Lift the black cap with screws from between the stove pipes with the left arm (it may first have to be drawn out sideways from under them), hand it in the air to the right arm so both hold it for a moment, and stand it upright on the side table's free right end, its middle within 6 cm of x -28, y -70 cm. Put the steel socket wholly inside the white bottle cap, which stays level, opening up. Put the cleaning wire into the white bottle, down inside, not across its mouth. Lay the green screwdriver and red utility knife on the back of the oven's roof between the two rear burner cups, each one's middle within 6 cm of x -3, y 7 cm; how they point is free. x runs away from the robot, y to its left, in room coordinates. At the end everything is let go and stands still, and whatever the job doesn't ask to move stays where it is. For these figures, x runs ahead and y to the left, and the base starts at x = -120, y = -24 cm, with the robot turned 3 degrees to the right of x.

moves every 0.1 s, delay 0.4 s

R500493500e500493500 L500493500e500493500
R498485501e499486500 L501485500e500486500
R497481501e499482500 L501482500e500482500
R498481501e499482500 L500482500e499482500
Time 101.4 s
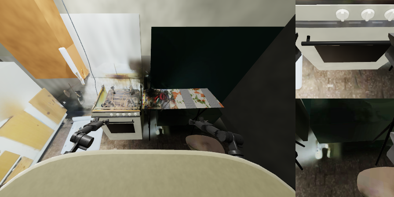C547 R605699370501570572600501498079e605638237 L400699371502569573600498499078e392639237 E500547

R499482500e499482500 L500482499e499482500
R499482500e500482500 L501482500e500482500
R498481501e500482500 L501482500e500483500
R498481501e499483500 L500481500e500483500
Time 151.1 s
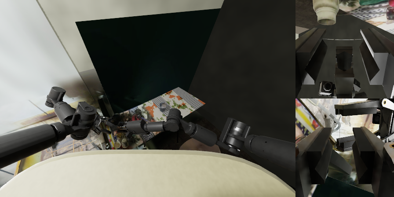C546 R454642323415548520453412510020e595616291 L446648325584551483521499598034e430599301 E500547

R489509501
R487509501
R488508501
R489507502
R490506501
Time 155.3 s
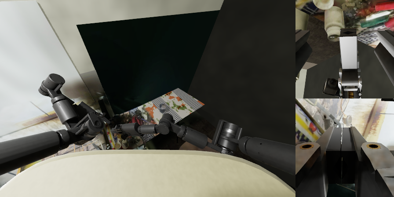C547 R446653321414548517453412511001e589619287 L437648322555582486527498596064e432608291 E500547

R513501494475508509500 L498497499502502508505
R515502492470510510500 L499498499501501504500
R517501491466511511500
R518501491466512512500
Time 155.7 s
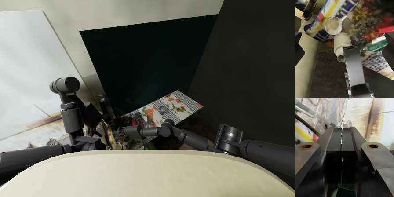C547 R445656323412545515462414534001e588619284 L433649325528595490538499593074e427614289 E500547

R518502492465512512500
R517503491466511512500
R517503492467512511500
R515505493471510509500
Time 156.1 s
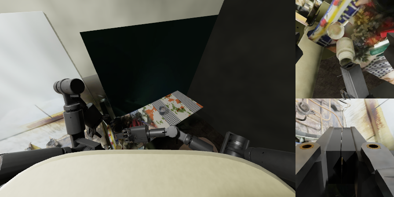C547 R451659315407535509484437576001e593629272 L432654321525596491538499592076e427620284 E500547

R513507494476508508500
R510513497483507505500e498507474
R507520497487505503500
R504522499493503501500
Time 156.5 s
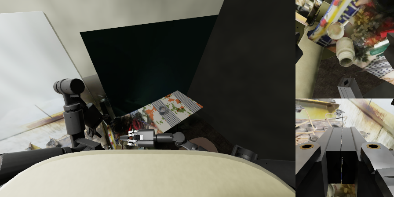C547 R458657311403522509505480598001e597635260 L432654321525596491538499592076e427620284 E500547

R502520501
R501514501
R501509501
R501508501
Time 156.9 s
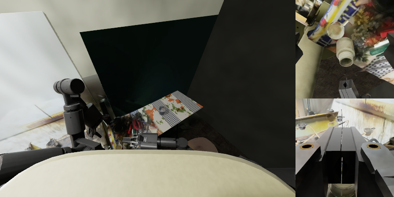C547 R461661310402517511511499599001e597637253 L432654321525596491538499592076e427620284 E500547

R502508501
R502508501
R501505500
R500502500
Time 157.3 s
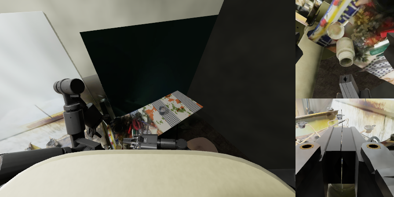C547 R461663310402517511511500599001e596637252 L432654321525596491538499592076e427620284 E500547

hold
hold
hold
hold
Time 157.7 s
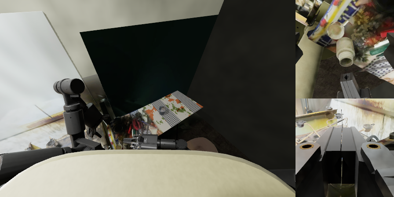C547 R461664310402518512512500599001e595637251 L432654321525596491538499592076e427620284 E500547

R498502500
R495505500
R495507500
R495508500
R497507500
R499507500
R500507500
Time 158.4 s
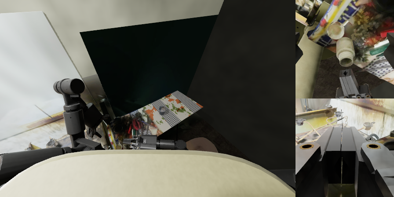C547 R460667310402518512512500599001e594637251 L432654321525596491538499592076e427620284 E500547

R499506499
R500502500500500500515
R500499500500500500515
R500499500500500500511
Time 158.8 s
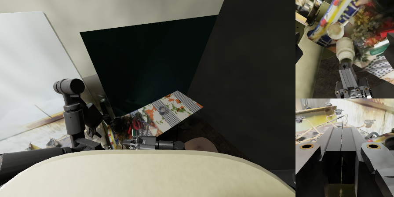C547 R459671310402518512512500599001e591637251 L432654321525596491538499592076e427620284 E500547

hold
hold
hold
hold
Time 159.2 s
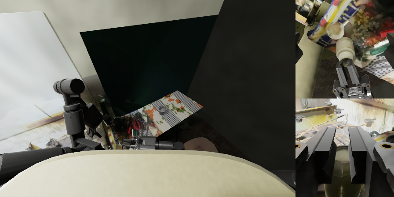C547 R459671310402518512512500599014e591637250 L432654321525596491538499592076e427620284 E500547

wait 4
R503497499
R507495499
R514491499
R519488498
R521487498
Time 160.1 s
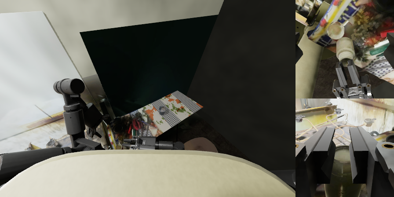C547 R459670310402518512512500599014e592637250 L432654321525596491538499592076e427620284 E500547

R521487497
R516490498
R510495499
R505498499e502500495
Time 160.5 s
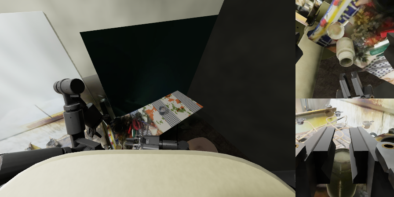C547 R466666310402518512513500599014e599638250 L432654321525596491538499592076e427620284 E500547

Re498500496
hold
hold
hold
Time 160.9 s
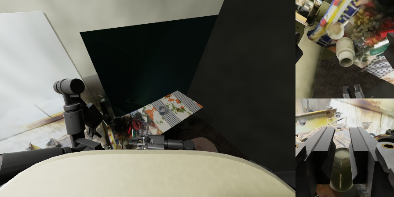C547 R471663308402518512512500599014e605637249 L432654321525596491538499592076e427620284 E500547

R506498501 L501502500500503501500
R511498502 L503504500501505501500
R522497504 L506508499503511502495
R533496505 L509512498504517504495e486511493
R545496507 L512517497505524505486e480514491
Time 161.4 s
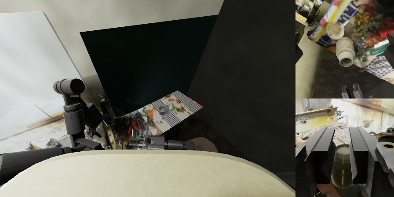C547 R472663308402518512512500599014e606637248 L432654321524597490539500592076e426620283 E500547

R553495508 L514521497506530506490
R557495513499503497500 L517523497507532507485
R557496517498506494500e539486491 L517524497507532507492
R554497524497510489500e542481493 L514527497506528506488e473510494
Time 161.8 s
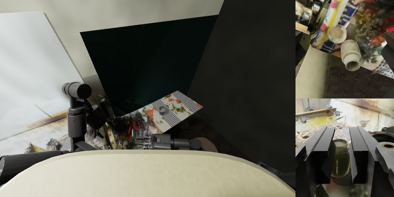C547 R485661311402518512512500599014e616635247 L436659321516598491561497579067e423624280 E500547

R552498529496514486500 L512530497505524505494e470509495
R550498532496516483500 L505532498503514503495
R548499534496517481500 L501532499501505501500
R542496532499514483500 L501523499
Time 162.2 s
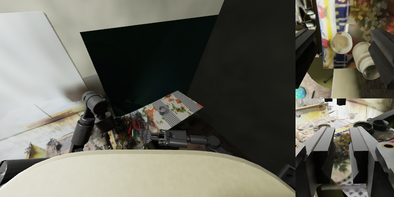C547 R509659318406527520522504598014e633628246 L444670320504600498591497542049e416629276 E500547

R535498526499512486500 L500515499
R524499519500508490500 L500507500
R514499511500504494500 Le492498504
R506499505 Le493498504
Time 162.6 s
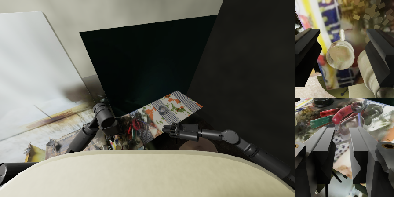C547 R529658332423550538546503589014e648617251 L445683319501600499595499530045e408632273 E500547

R501499501e503495504
Re503495503
hold
hold
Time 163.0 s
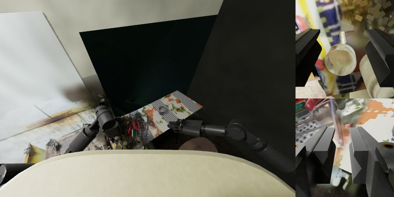C547 R536658337431558543554500584014e651614255 L445685319501600499595500530045e406633273 E500547

hold
L500501499500498500493
L500502499500496500493
L500505499500493500480
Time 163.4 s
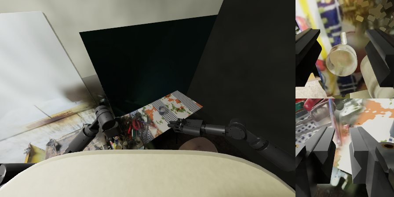C547 R536658337431558544554500584014e651613256 L445685319501600499595500530045e405633273 E500547

L500508499501490500486
L500511498500493500489
L500512499e493501498
L501509498e492500500
L500506496
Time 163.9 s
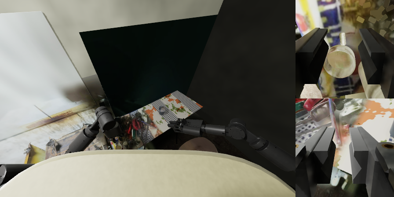C547 R536658337431558544554500584014e651613256 L445687318501600500592499539019e405633271 E500547

L500502498
hold
hold
hold
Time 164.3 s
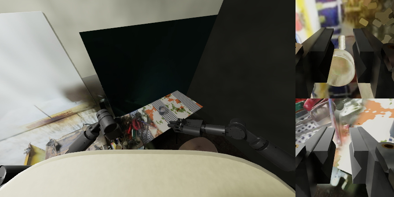C547 R536658337431558544554500584014e651613256 L445691318501600500591499541019e404634270 E500547

L499502500
L499505499501499500500
L499506499
L499506499
L500503500
hold
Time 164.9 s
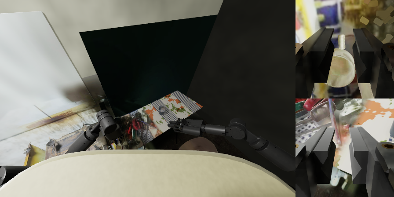C547 R536658337431558544554500584014e651613256 L445692317501600500591499542019e404634269 E500547

L500500500500500500488
L500500500500500500488
L498501500500500501493
L498501498500500501505
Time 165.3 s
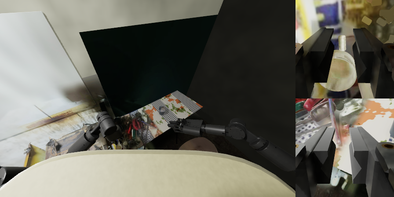C547 R536658337431558544553500585014e651613256 L445693317501600501591498542019e403635268 E500547

L499498499500500500505
L500500500500500500505
L499495501500500500505
L500491501500500500505
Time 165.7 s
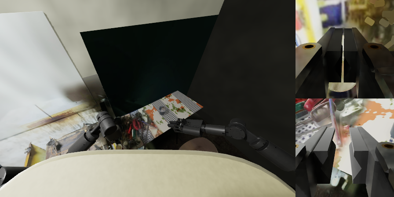C547 R536658337431558544554500584014e652613255 L445693317501600501591499542002e403635268 E500547

L500487501500500500505
L499484502500500500505e499495511
L500486502500500500505e498495511
L499489502500500500505
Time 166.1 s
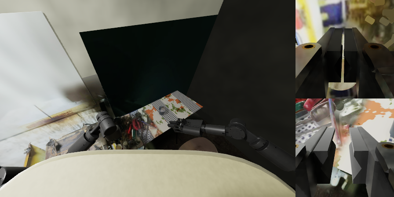C547 R536658337431558544554500584014e651613256 L444692317500600501591500542002e403635269 E500547

L499494500500500500505
L500498500500500500505
L500500500500500500505
L500500500500500500505
